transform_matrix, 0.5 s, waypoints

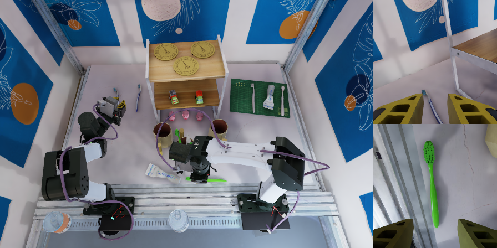R 101 -60 102, 2 -6 -100, 99 -14 3, 40. L 384 271 203, 90 -43 -4, -43 -88 -19, 20. Camera -164 -7 960, 50 0 -87, -2 -100 -1
right matrix: 0.146 0.989 0.024 0.101 0.988 -0.145 -0.062 -0.060 -0.058 0.033 -0.998 0.102; gripper: 0.040
left matrix: -0.045 -0.427 0.903 0.384 -0.194 -0.883 -0.427 0.271 0.980 -0.194 -0.043 0.203; gripper: 0.020

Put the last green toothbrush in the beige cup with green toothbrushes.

right matrix: 0.092 0.996 0.004 0.101 0.993 -0.091 -0.076 -0.043 -0.075 0.011 -0.997 0.077; gripper: 0.039
left matrix: -0.031 -0.380 0.924 0.399 -0.213 -0.901 -0.378 0.289 0.977 -0.209 -0.053 0.208; gripper: 0.022
